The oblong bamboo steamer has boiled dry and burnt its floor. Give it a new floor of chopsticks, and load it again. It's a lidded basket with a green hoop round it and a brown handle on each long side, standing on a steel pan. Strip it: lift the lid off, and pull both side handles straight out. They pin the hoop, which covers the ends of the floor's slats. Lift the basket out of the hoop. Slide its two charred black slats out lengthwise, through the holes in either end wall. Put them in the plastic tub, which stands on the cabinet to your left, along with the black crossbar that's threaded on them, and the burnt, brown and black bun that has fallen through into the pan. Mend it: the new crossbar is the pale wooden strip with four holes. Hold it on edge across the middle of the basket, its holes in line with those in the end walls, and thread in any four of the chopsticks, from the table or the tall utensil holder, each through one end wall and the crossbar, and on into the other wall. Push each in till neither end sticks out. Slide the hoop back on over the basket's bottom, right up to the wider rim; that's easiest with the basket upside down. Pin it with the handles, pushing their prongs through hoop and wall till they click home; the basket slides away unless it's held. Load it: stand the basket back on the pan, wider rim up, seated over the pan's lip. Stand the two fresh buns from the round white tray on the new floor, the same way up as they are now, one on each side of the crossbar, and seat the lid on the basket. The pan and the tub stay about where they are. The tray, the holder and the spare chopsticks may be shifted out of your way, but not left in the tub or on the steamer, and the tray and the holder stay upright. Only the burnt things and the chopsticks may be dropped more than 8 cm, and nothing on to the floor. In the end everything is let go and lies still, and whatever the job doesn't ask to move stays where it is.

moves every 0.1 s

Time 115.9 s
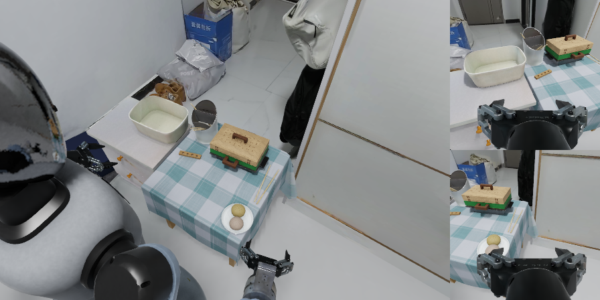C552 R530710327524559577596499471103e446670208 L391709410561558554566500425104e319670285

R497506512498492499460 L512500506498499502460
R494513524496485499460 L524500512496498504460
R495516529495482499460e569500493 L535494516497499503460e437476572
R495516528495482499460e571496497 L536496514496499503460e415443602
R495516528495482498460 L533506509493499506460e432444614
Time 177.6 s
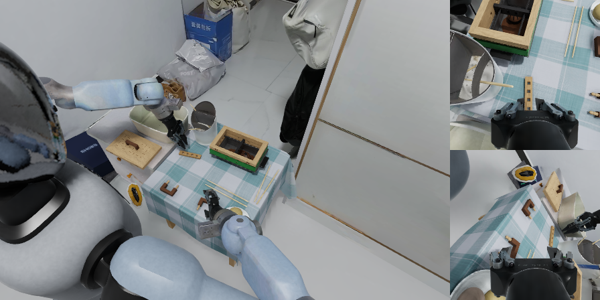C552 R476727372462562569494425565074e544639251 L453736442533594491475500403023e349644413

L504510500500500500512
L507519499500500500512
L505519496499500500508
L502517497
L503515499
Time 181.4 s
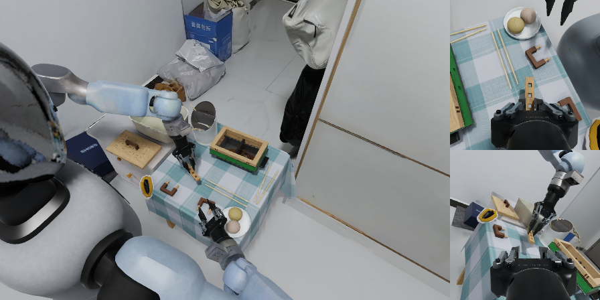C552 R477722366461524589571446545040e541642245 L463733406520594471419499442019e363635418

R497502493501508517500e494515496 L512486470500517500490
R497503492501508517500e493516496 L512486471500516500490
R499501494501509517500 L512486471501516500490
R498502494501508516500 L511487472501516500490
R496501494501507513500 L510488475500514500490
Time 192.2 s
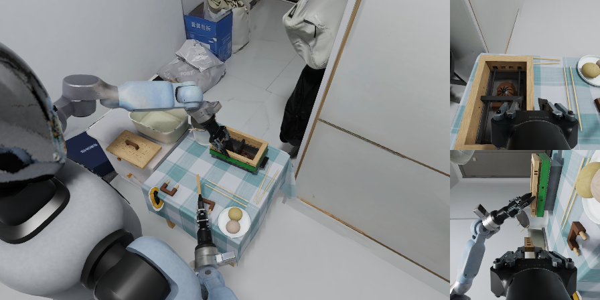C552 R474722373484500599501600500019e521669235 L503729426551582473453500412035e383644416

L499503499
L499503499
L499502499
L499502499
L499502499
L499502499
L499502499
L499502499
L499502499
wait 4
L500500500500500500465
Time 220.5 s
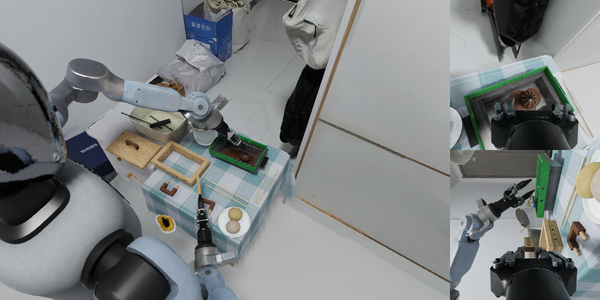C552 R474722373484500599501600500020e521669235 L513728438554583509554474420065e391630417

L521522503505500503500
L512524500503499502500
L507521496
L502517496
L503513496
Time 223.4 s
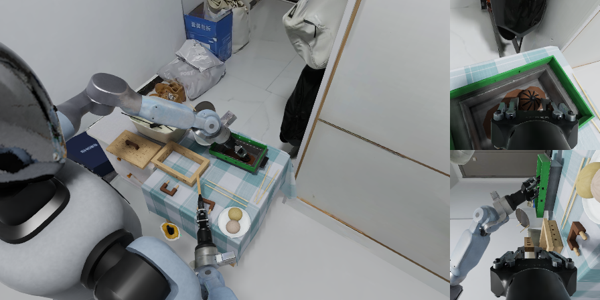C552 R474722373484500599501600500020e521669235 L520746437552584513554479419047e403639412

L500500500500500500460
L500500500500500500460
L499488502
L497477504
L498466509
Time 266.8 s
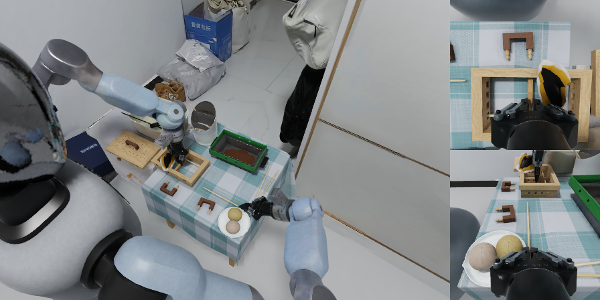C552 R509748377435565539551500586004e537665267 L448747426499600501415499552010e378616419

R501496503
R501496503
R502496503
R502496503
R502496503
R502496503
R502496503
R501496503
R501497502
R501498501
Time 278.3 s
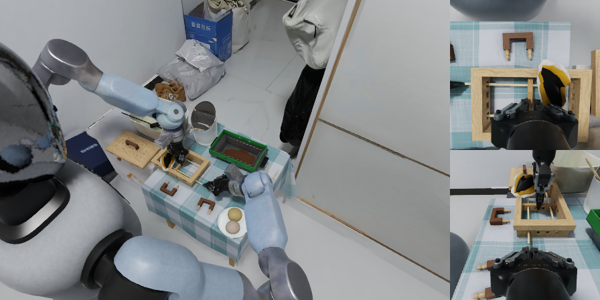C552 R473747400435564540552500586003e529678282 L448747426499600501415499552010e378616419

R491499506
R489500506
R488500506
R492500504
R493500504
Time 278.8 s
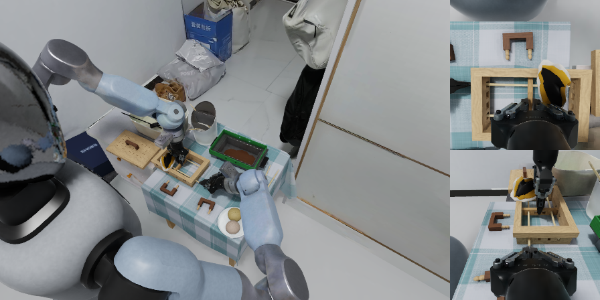C552 R469746403434564540552500586002e527679285 L448747426499600501415499552010e378616419

R494500504
R492500504
R494500504
R493500504
R493501504
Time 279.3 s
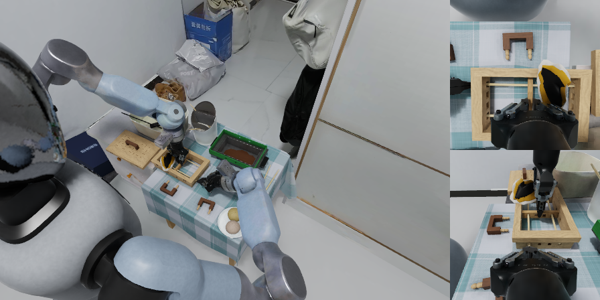C552 R466746405434564540552500586002e526680286 L448747426499600501415499552010e378616419

R494501504
R497501502
hold
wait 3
R510495494
R520489487
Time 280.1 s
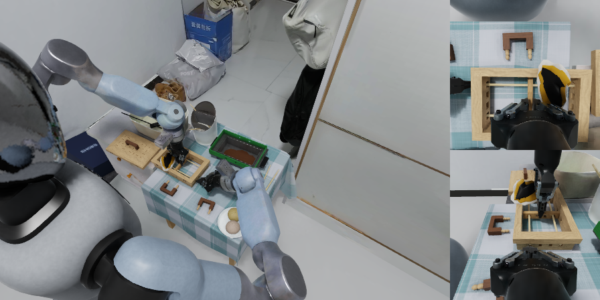C552 R467745404435565539551500586001e527680284 L448747426499600501415499552010e378616419

R527485483501505500500
R525484482501509500500
R518487478500513501500
R516486479500517501500
R513488477500517500500
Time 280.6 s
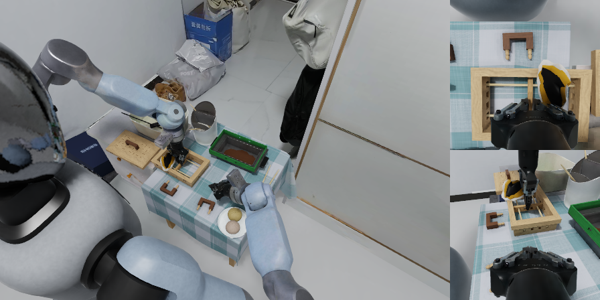C552 R480739394446565554570499571001e530674265 L448747426499600501415499552010e378616419

R512487478500517500500
R512487479500517501500e492492456
R513487479501517501500e491491458
R514489480501518500500
R515491481500518500500
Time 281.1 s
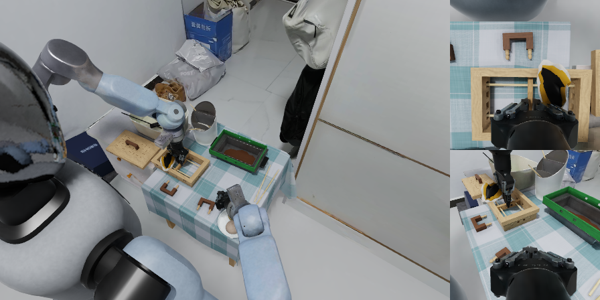C552 R490734385468564569590499543001e527669244 L448747426499600501415499552010e378616419

R514493484500517501500
R517494486500517501500
R519497488500518500500
R520498490500518500500e494495486
R518500493500518501500e494499491
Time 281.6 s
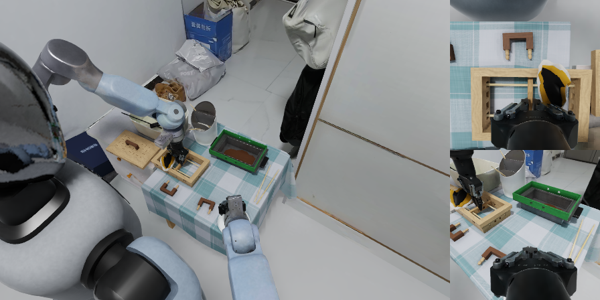C552 R501733379493564576599499510001e522668234 L448747426499600501415499552010e378616419

R521502495500517500500
R520504498500517501500
R523505500500518501500
R524505501500518501500e487518505
R525507502500518501500e489517509
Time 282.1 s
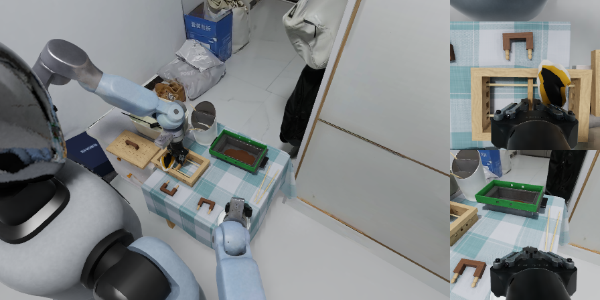C552 R512735378515565575598499481001e515674233 L448747426499600501415499552010e378616419

R523507503500517500500
R518507503500514500500
R515505502500511501500e496510510
R510503501500506501500e506500507
R508502502500505500500
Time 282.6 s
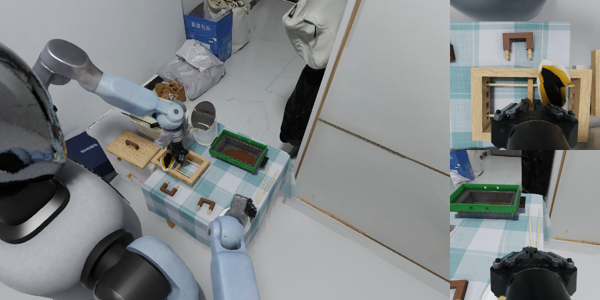C552 R522738379533565569591499458001e511681238 L448747426499600501415499552010e378616419

R509503501500506500500
R506503502501505500500e502503507
R507502501500505500500e506499507
R507502500500504500500
R507501502500504500500
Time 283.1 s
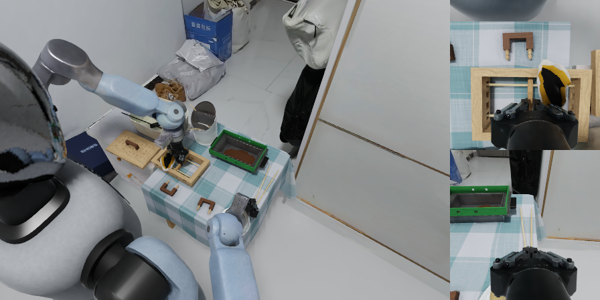C552 R526739379539565566587499450001e511683240 L448747426499600501415499552010e378616419

R506503501500504500500
R504501502500504500500e504500506
R503501500e506498504
hold
hold
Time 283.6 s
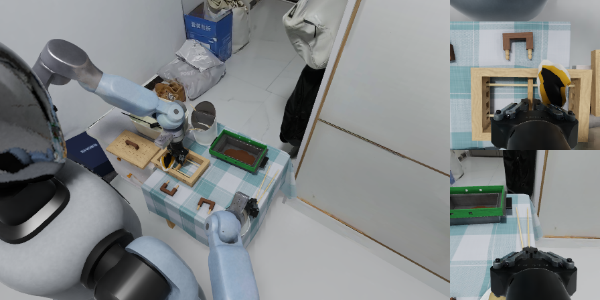C552 R527739380542565564584498446001e512684243 L448747426499600501415499552010e378616419

hold
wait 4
R504508506501499501512
R507514510501499501512
R509513507499500499509
R505510507
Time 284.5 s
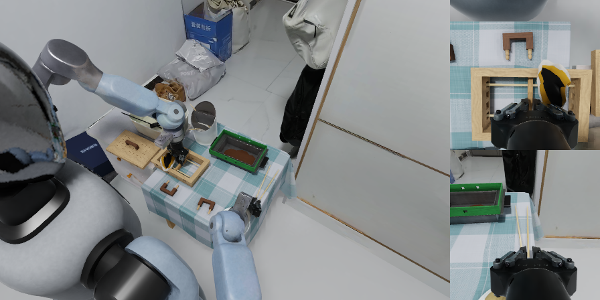C552 R529744382541565564585499447013e512684245 L448747426499600501415499552010e378616419

R504510507
R504510506
R503508505
R502505504e505499505
R501505503e505498504
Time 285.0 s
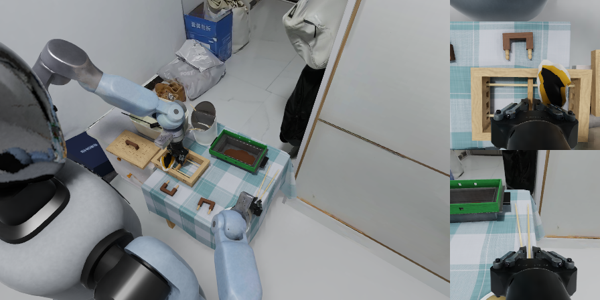C552 R531748385541565564585499447013e513686247 L448747426499600501415499552010e378616419

R502505501
R501506500
R500506501
R499504502
R499502502
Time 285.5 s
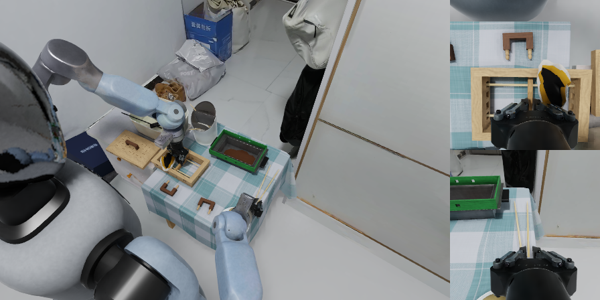C552 R531750385541565564585499447013e513686248 L448747426499600501415499552010e378616419

hold
hold
hold
R499501500500500500487
R499501500500500500487
R500500499500500500493
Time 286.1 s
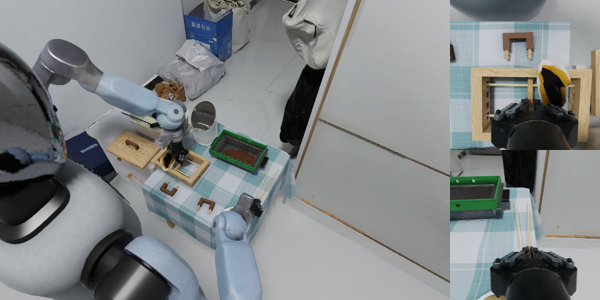C552 R531750385541565564585499447003e513686248 L448747426499600501415499552010e378616419

hold
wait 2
R499487500500497500497
R498474500500495500497
R499464502501492500497
R496462504501490500497
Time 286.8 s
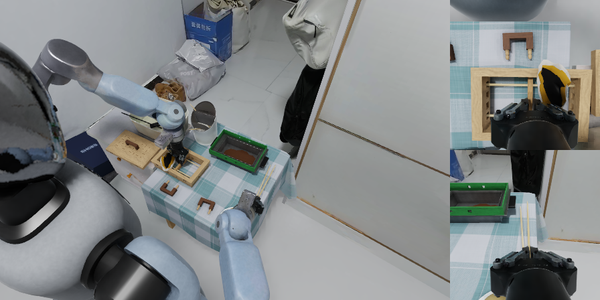C552 R530743385536566567589499454003e517681246 L448747426499600501415499552010e378616419

R498461503501489499497
R496461504501488500497
R496473503501485499497
R495482504501482499497e527461495
R496493501500482499497e524462497
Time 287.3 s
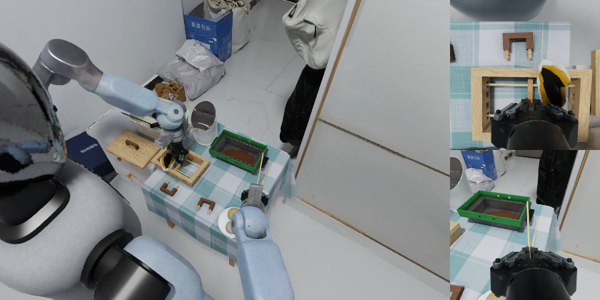C552 R526729386517565574598500478003e529665241 L448747426499600501415499552010e378616419

R498496502500482499497
R497499501500481499497
R499498501500482499497
R499500501500482499497
R499500502500482499497
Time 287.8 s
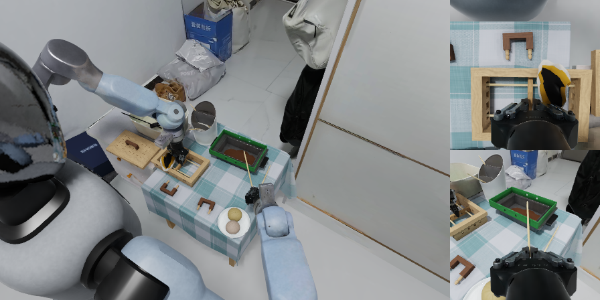C552 R522728387486565575598500518003e536654243 L448747426499600501415499552010e378616419

R500501501500483499497
R500500502500482499497
R499502502500482500497
R499502504501483500497
R498506503500482499497
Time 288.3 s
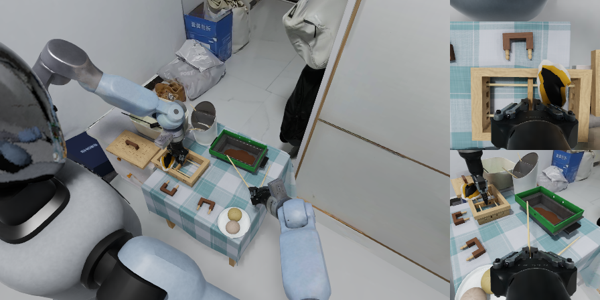C552 R518729387461565566586499551003e538655250 L448747426499600501415499552010e378616419

R498509504500482499497
R499516505501483500497
R499524503500483500497
R502518502499490500497
R503514503500493500497
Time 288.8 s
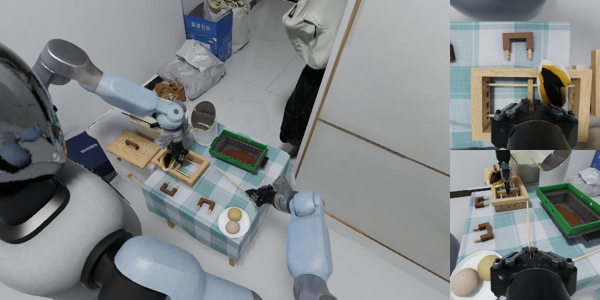C552 R516737387445564553569500572003e539661263 L448747426499600501415499552010e378616419

R500515502501490499497
R497516502500490500497
R500511502500493500497e496511517
R503509502500496499497e496509512
R502507503500497500497
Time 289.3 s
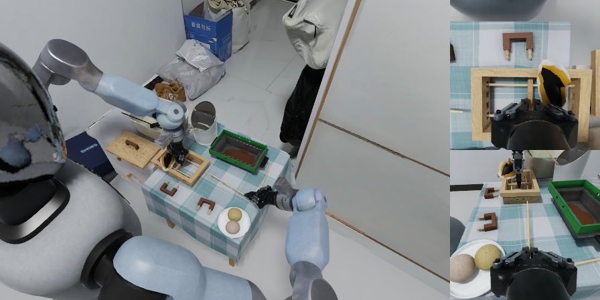C552 R515744387438565544557499582003e537666272 L448747426499600501415499552010e378616419

R501506502500497500497
R502506502500497500497
R501506501500497500497
R501506502500497499497
R501506501500497499497
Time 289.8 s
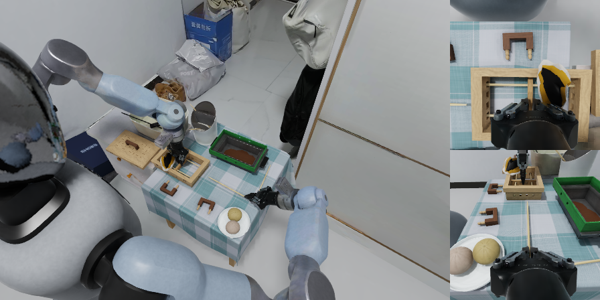C552 R515747387435565540552499585003e536668276 L448747426499600501415499552010e378616419

R500503502
hold
hold
hold
R495497504
R491496505
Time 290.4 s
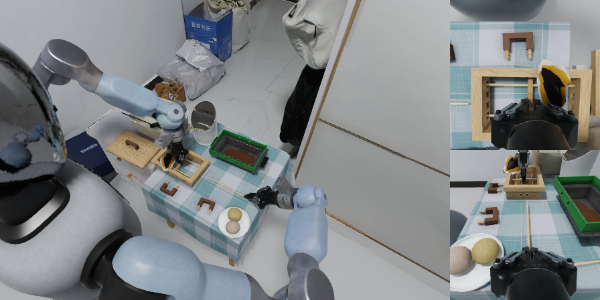C552 R514747388435565540552499586003e536668277 L448747426499600501415499552010e378616419

R490495506
R492496504
R494497504500501500497
R494498504
R494499502
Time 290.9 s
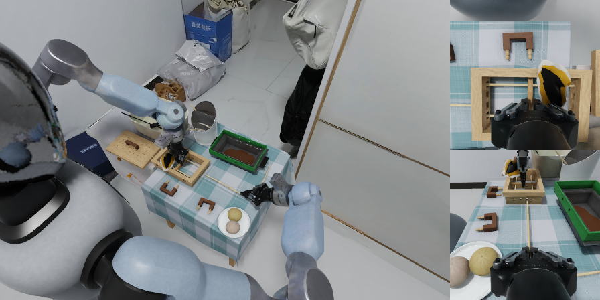C552 R510745390436565540552499585003e536668277 L448747426499600501415499552010e378616419

R494500502
R495500503
R496501502
R498501501
hold
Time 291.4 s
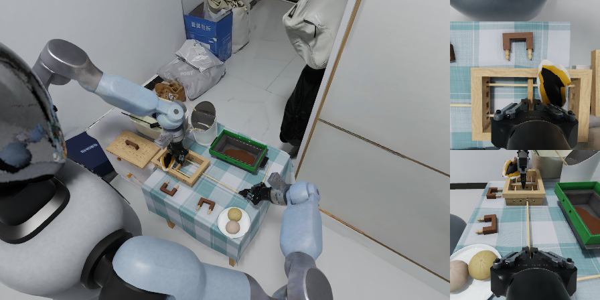C552 R509745391436565540552499585003e536669277 L448747426499600501415499552010e378616419

hold
R499500500
R498500500
hold
R499501500
R499501501
hold
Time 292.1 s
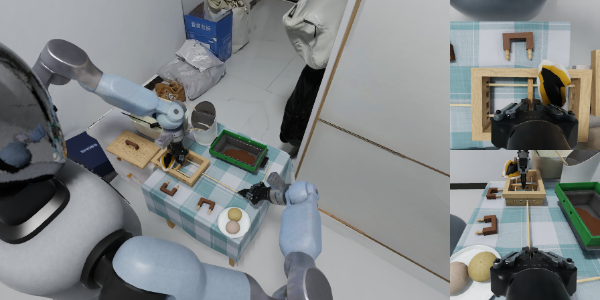C552 R508745391435565540552499585003e536669277 L448747426499600501415499552010e378616419

R499500500
R500500500
R499500500
hold
R499500500
hold
R498501502
R496501503
R496500502
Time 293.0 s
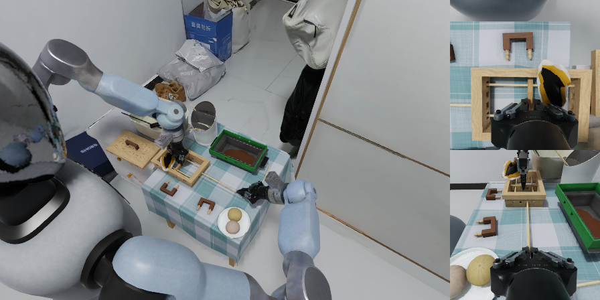C552 R507746392435565540552499585003e535669278 L448747426499600501415499552010e378616419

hold
hold
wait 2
R490500507
R479500513
R471499517
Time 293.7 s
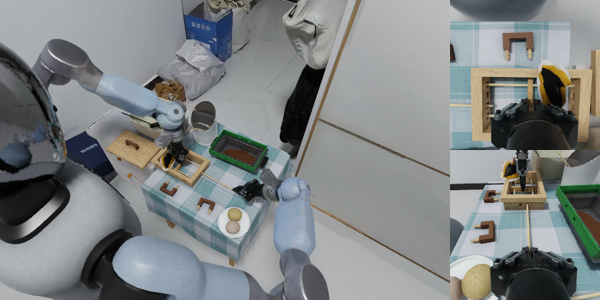C552 R501746396436565540553500585003e534671280 L448747426499600501415499552010e378616419

R472498517
R473499517
R473498517
R479498512
R486498509e493508506
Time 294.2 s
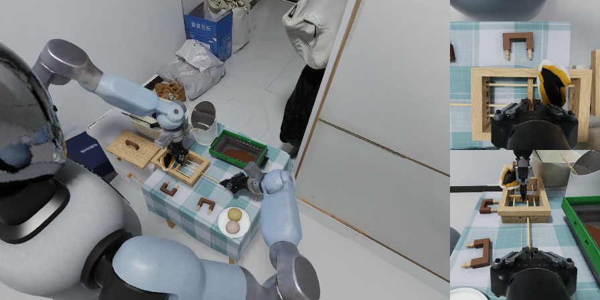C552 R490746403436565540553499585003e532674285 L448747426499600501415499552010e378616419

R489499507e493508506
R487499508
R483499511
R477498514
R476498514
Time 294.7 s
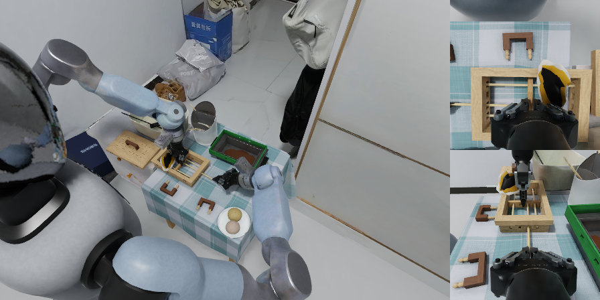C552 R481746408436565540553500585003e529677289 L448747426499600501415499552010e378616419

R481498512
R485499509
R491499505
R492498505
R491499505
